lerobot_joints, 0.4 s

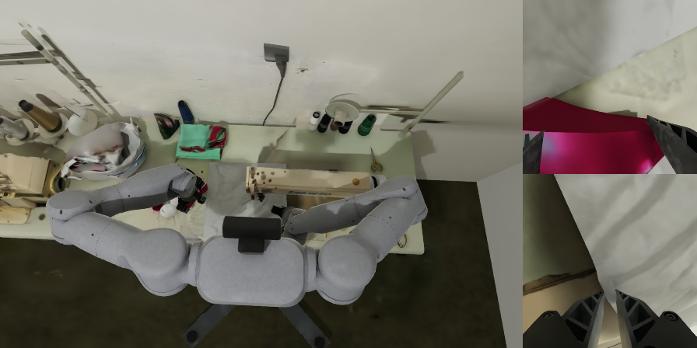R joints -24 -45 -42 -125 -58 39 52, 231 -104 18, 40 12 -91, 25 94 24, 9. L joints 26 -20 18 -113 12 23 -52, 258 268 24, 0 0 -100, -91 42 0, 83. Camera -17 -23 1211, 31 2 -95, 4 -100 -1
{"right_j1.pos": -24.0, "right_j2.pos": -45.1, "right_j3.pos": -41.7, "right_j4.pos": -125.3, "right_j5.pos": -58.0, "right_j6.pos": 38.6, "right_j7.pos": 52.0, "right_grip.pos": 10, "left_j1.pos": 26.3, "left_j2.pos": -20.3, "left_j3.pos": 18.0, "left_j4.pos": -112.7, "left_j5.pos": 11.9, "left_j6.pos": 22.9, "left_j7.pos": -52.5, "left_grip.pos": 100}

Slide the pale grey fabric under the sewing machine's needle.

{"right_j1.pos": -22.7, "right_j2.pos": -42.1, "right_j3.pos": -43.4, "right_j4.pos": -125.7, "right_j5.pos": -59.1, "right_j6.pos": 37.9, "right_j7.pos": 51.9, "right_grip.pos": 0, "left_j1.pos": 26.3, "left_j2.pos": -20.3, "left_j3.pos": 18.0, "left_j4.pos": -112.7, "left_j5.pos": 11.9, "left_j6.pos": 22.9, "left_j7.pos": -52.5, "left_grip.pos": 100}
